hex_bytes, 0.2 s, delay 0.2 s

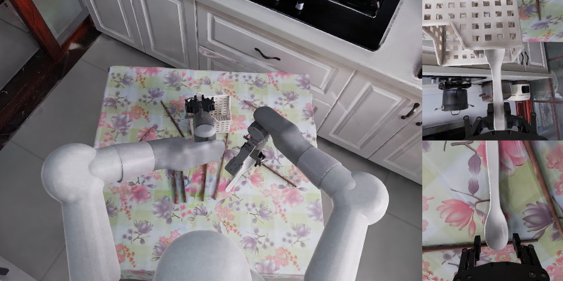R 149 1203 448, -4 100 -5, -78 0 62, 49. L -33 1001 577, -9 56 83, -99 0 -11, 16. Camera 1243, 0 92 40, 100 -1 0

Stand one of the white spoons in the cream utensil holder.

8077FF81D7FD7FF801506860802831800800800FFF
